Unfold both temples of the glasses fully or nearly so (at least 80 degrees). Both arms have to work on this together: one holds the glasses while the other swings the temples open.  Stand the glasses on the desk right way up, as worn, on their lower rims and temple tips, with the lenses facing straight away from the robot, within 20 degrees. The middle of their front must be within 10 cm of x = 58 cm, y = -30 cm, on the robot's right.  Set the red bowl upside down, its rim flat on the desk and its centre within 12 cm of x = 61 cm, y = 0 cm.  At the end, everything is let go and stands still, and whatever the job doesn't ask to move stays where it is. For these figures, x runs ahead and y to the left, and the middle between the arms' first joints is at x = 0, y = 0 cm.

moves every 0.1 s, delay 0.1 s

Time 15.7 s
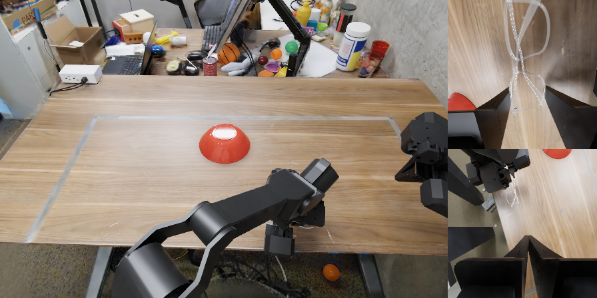C547 R584604332467591523527486595000 L534653342503589546484546413040

L519469514506509491490
L529473522510514485490
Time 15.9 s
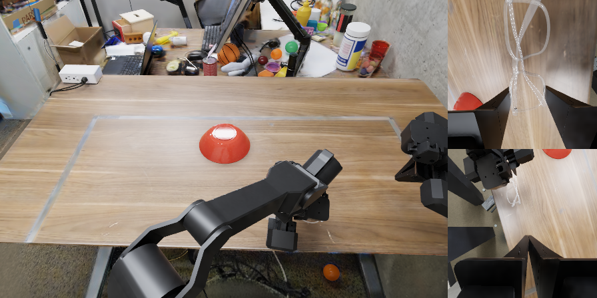C547 R584604332467591523527486595000 L536646344508587548483548414040

L535478528515519482490
L536480528518520482490
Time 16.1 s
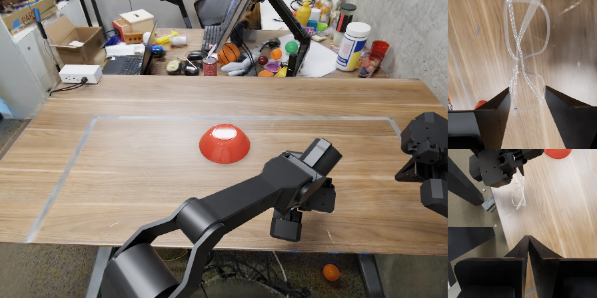C547 R584604332467591523527486595000 L543641349523582553480557420040

L530483523520520484490
L524483519521519485490
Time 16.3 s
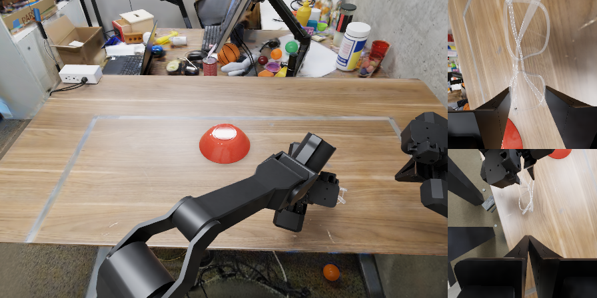C547 R584604332467591523527486595000 L550638354540571558477569432040

L517484515523517487490
L514484511524516489490
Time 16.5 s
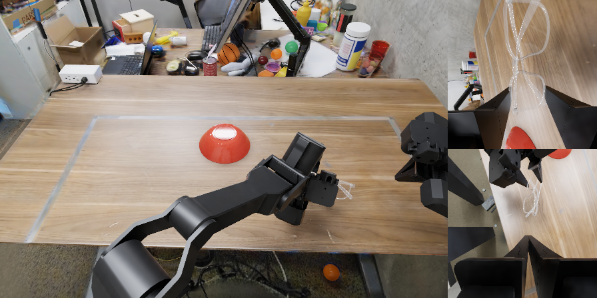C547 R584604332466591523527486595000 L555634358555557561477581445040

L509485506525515490490
L505486502525514491490
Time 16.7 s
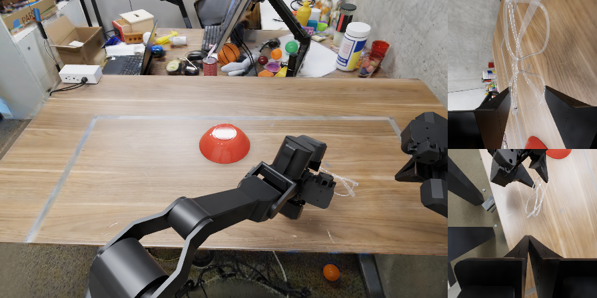C547 R584604332466591523527486595000 L557631359565542563478590463040

L499487498526512492490
L497487494527511492490
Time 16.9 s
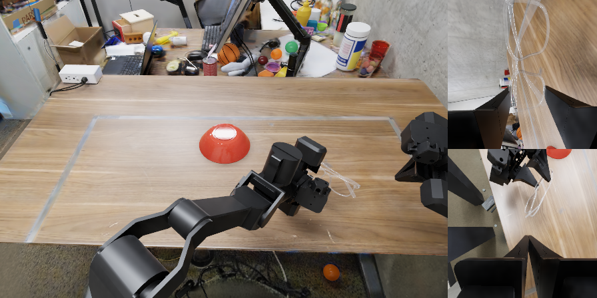C547 R584604332466591523527486595000 L558628359574527562481596481040

R496501500 L493488489529510493490
R491502502 L491487486529509494490
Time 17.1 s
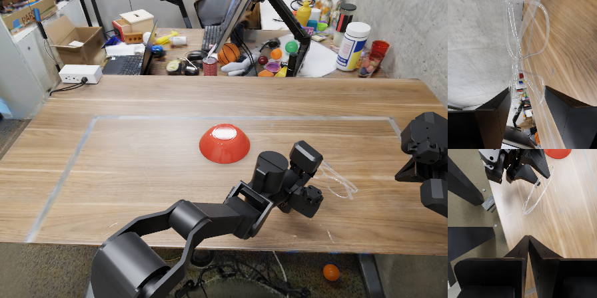C547 R583604332466591523527486595000 L557625357579511560486599501040

R478506502 L488489483528507495490
R468509502 L486489481528506495490
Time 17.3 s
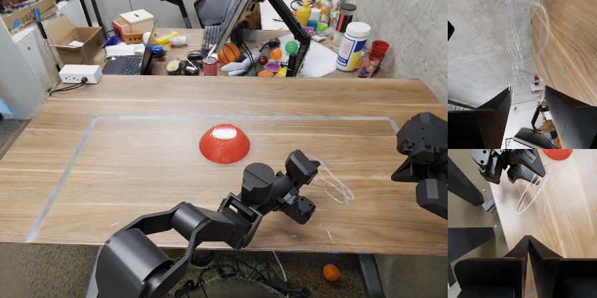C547 R581605333467591523527486595000 L555622354583496556491597522040

R471508501500501501500 L489493483521504497490
R479506500 L491495488515502498490
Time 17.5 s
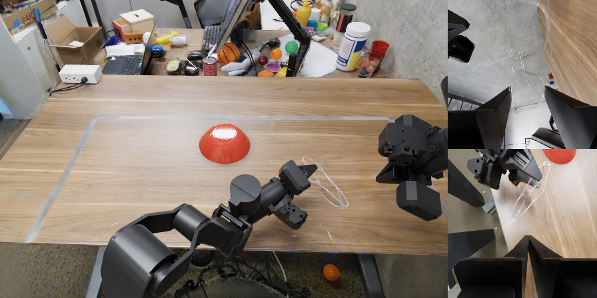C547 R574607333467591523527486595000 L552620349585483550495592539040

R490504500 L495497494507501499490
R496502500 L499499498
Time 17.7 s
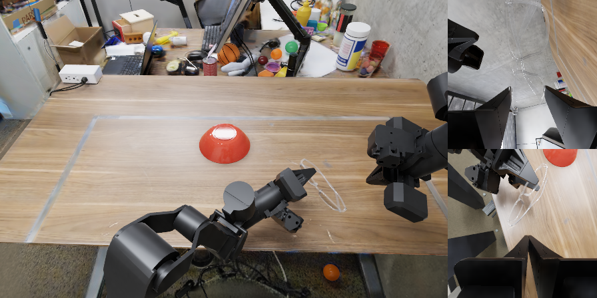C547 R571608333466591523528486595000 L551619347585478548497588547039

hold
hold
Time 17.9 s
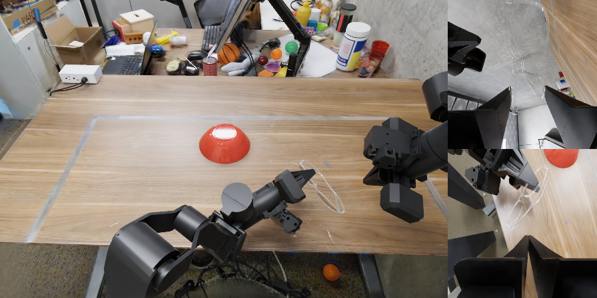C547 R570608333466591523528486595000 L551619347586478547497588548039

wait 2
R495506500
R490511500
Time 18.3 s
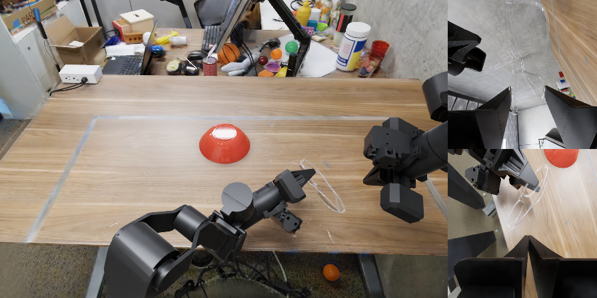C547 R570608333467591523528486595000 L551619347586478547497588548039

R482520501501500499500
R477525501
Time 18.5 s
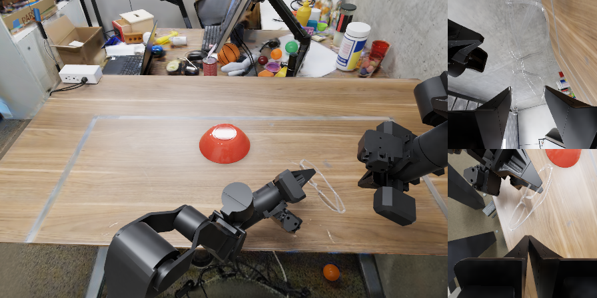C547 R567611333467591523528486595000 L551619347586478547497588548039

R479526502502500499500
R485522503
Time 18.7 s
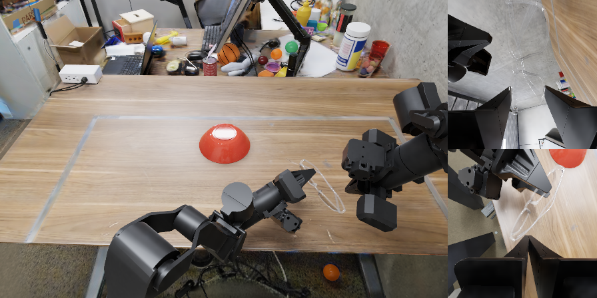C547 R563617333468592524528485595000 L551619347586478547497588548039

R493518505
R496515507
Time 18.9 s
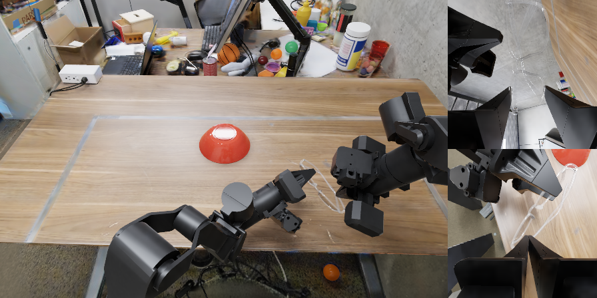C547 R560621333468591525527484595000 L551619347586478547497588548039

R502510509
R507507510
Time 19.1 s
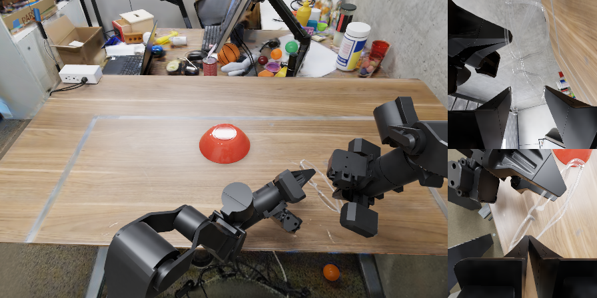C547 R560623335468591525528484595000 L551619347586478547497588548039

R515501511
R521498511
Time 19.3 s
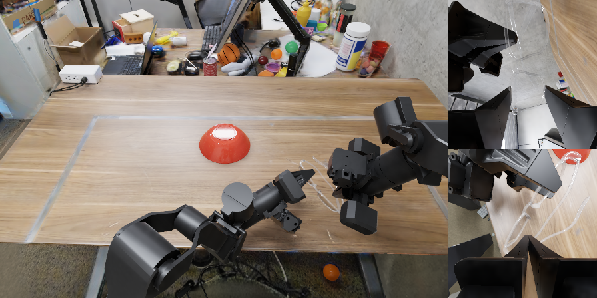C547 R562624337468591525528484595000 L551619347585478547496588547039

R526500507
R527502503
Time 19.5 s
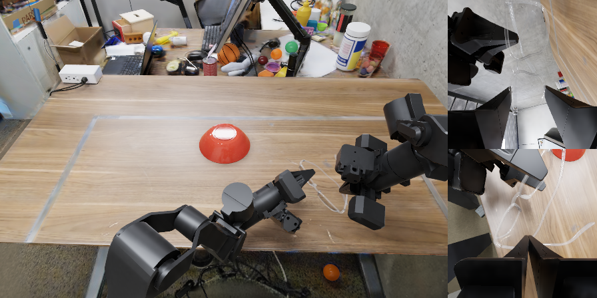C547 R566624339468591525528484595000 L551619347585478547496588547039

R523504498
R519504496500500499500
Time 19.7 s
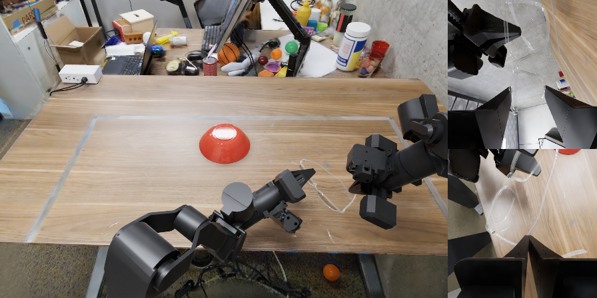C547 R572625339468591525528484595000 L551619347585478547497588548039

R511503496
R505500497
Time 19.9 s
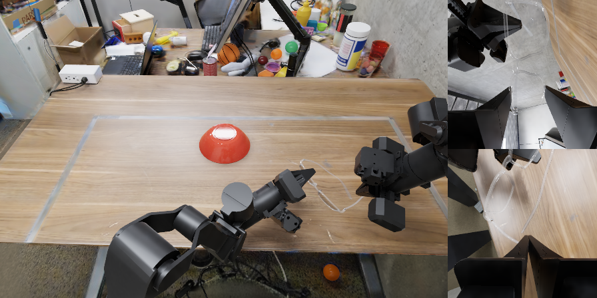C547 R575626338468592525528484595000 L551619347585478547497588548039

R497490497500500500540
R491481498500499500540
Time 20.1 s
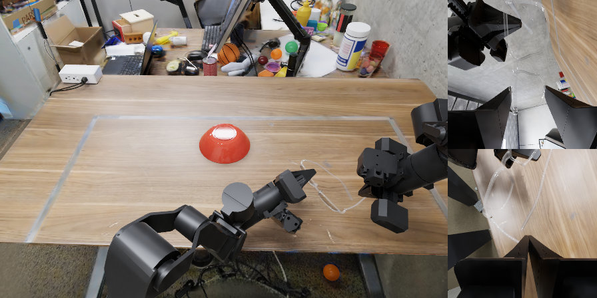C547 R575625338468592525528484595005 L551619347586478546497588548039

R482476500501499500536
R477477503501500500515
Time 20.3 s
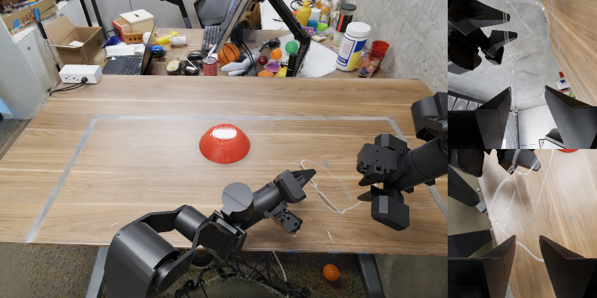C547 R573621337468592524527484595039 L551619347586478546497588548039

R474483508
R474487513
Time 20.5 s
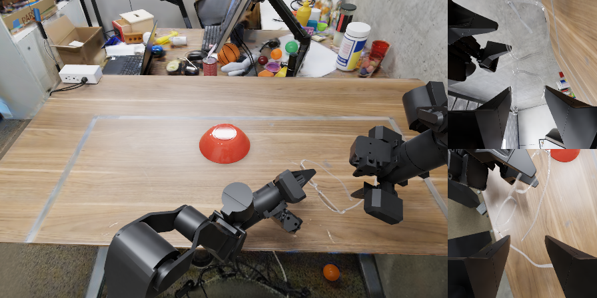C547 R568617338468592525527483595046 L551619347586478547497588548039

R476494517
R477497518
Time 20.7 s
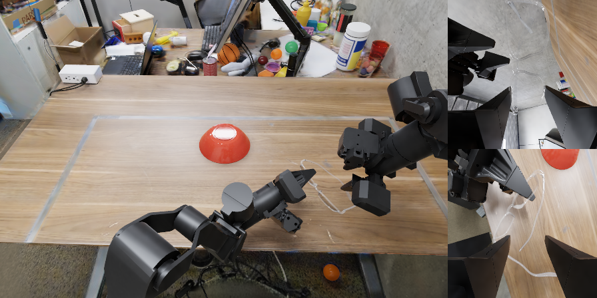C547 R563615341469592525527483595046 L551619347586478547497588548039

R484505515
R491511512
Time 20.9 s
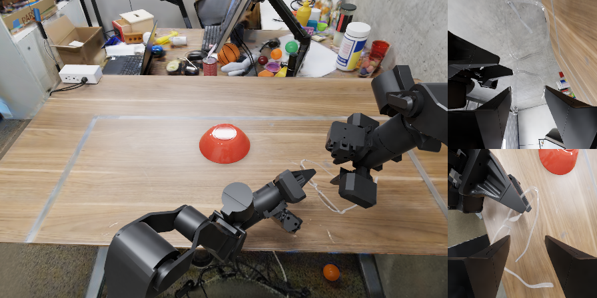C547 R559615344469592525527484595046 L551619347586478547497588548039

R497513509
R500511508
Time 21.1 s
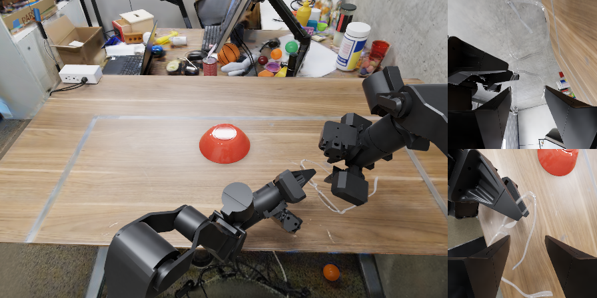C547 R557617347469592525527483595046 L551619347586478547497588548039

R505504511501497500494
R509498514502494499494
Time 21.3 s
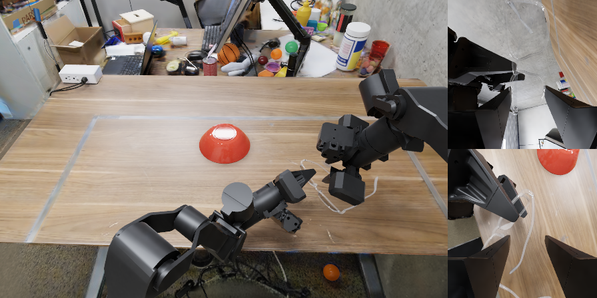C547 R558619348469592525527484595044 L551619347586478547497588548039

R507490518506484495478
R502485519509475491482
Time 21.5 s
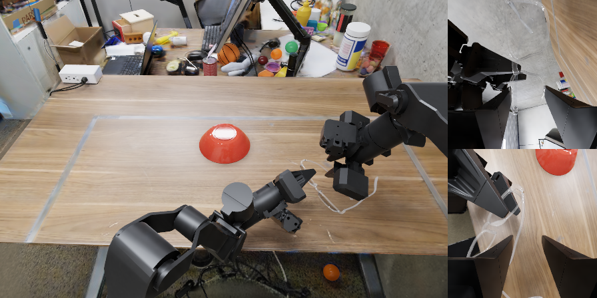C547 R559618351468592525521481596034 L551619347586478547497588548039

R495485517511467489482
R490487515512463488500
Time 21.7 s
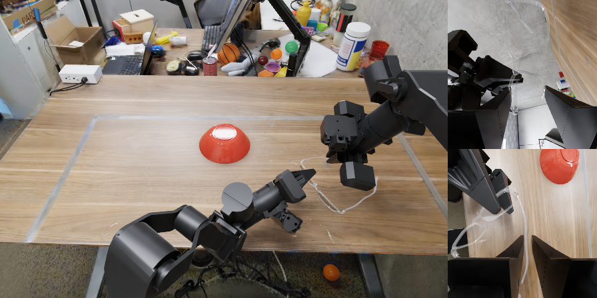C547 R559615355469592525501474597014 L551619347586478547497588548039

R486490511513462488490
R485491510513463488500
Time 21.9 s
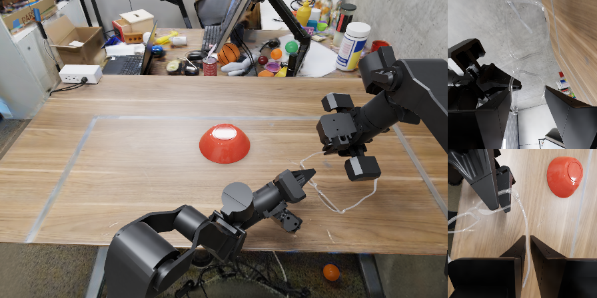C547 R556613358469592524473468591008 L551619347586478547497588548039

R488494506510472490490
R491496503507480493500
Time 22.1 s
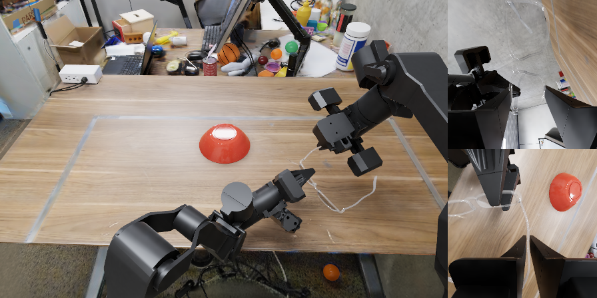C547 R554611360470592524449463578003 L551619347585478547497588548039

R496498501503490497500
R498499500501496499500
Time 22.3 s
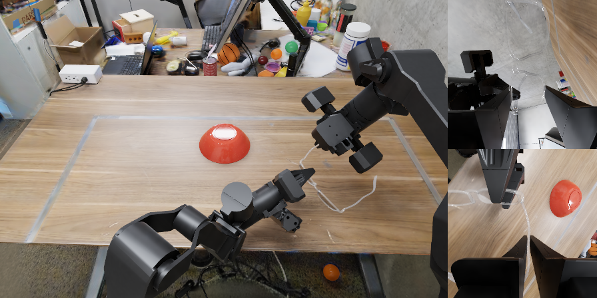C547 R552611360471593524440463571002 L551619347585477547497588548039

hold
hold
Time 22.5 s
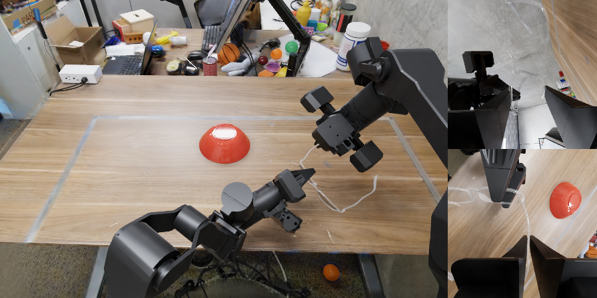C547 R552611360471593524438463569002 L551619347585477547497588548039

hold
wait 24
L498500499499500500523
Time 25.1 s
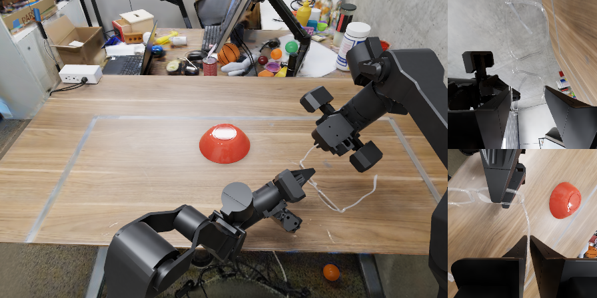C547 R552611360471593524438463569002 L551619347585477547497588548039

L496501498499500501523
L491503497498499504516
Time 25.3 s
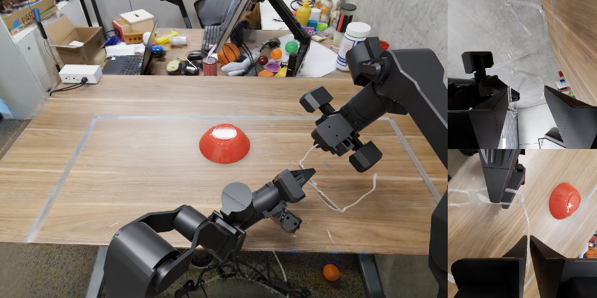C547 R551611360470593523438463569002 L550619347585478547496588547055

R502500501 L486503496497499506500
R505502503499505501498 L477502503494495508500
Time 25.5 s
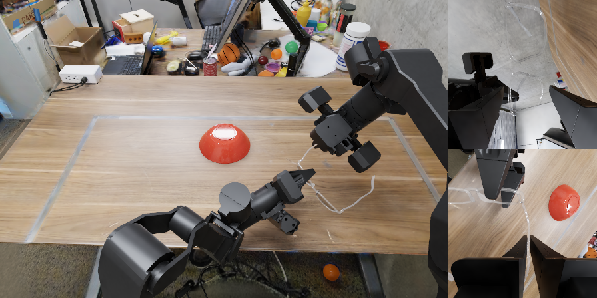C547 R551611360470593523438463569002 L549619346586481548494589546062

R507503505498508502498 L469501510491492509500
R513507507496515503498 L460498522489487509500
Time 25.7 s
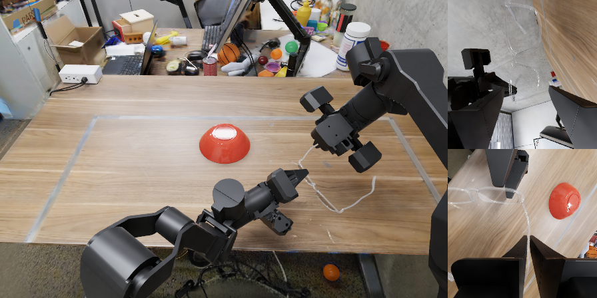C547 R552611360470593524441463571002 L544619347585489551487590541061

R517510510495520504498 L454495530488483509500
R523513511493527505498 L446493532487480509500
